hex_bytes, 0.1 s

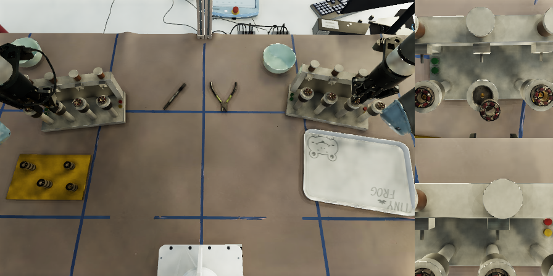R 500 652 386, 0 100 0, 97 0 -22, 24. L -496 622 331, 0 100 0, 99 0 11, 39. Camera 802, 0 93 35, 100 0 0

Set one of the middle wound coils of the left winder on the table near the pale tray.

7EF80D7E0800800800FFF8027F78058008008008CE
